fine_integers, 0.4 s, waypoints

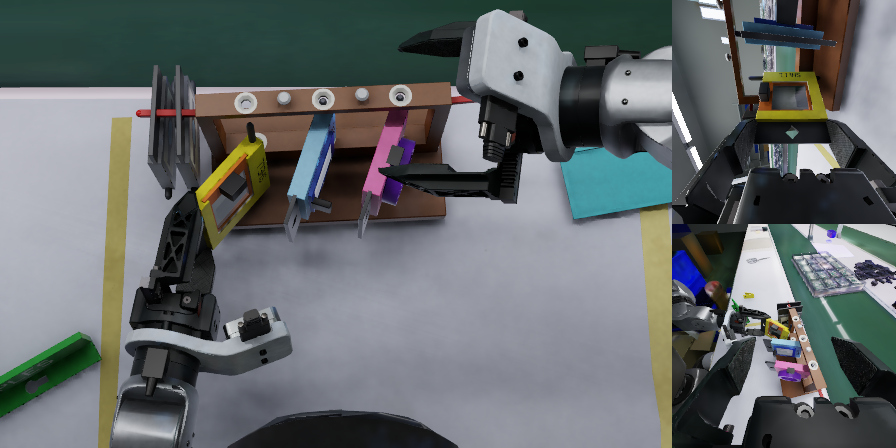R 302 -35 226, 15 89 -43, 99 -17 -1, 81. L 257 118 75, 96 -13 -24, -24 -1 -97, 72. Camera 87 5 847, 22 1 -98, 0 -100 -1
30211,-3508,22607,-16742,-14074,-10541,8145,25654,11843,7493,-13432,14743,-11925,7202

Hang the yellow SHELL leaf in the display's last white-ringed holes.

30210,-3512,22598,-16747,-14066,-10523,8220,25755,11727,7922,-13301,14615,-12052,3027
